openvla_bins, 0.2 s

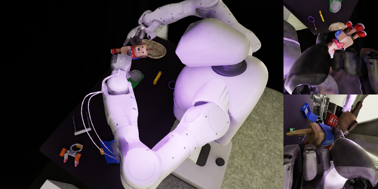R -43 -243 981, 5 96 -27, 86 -18 -48, 57, tips -55 -62 202, -55 -135 202, -26 -77 96, -5 -81 91, 14 -87 80. L -68 -147 857, 4 -10 99, -21 -97 -9, 78, tips -53 51 200, -53 143 199, -22 72 103, -2 75 100, 16 82 87. Camera 1045, 0 -51 -86

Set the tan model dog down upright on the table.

128 128 128 128 128 128 112 128 128 128 128 128 128 128 128 128 128 128 128 128 128 128 122 112 129 124 117 137 220 128 128 128 128 128 128 128 128 128 128 128 128 128 128 128
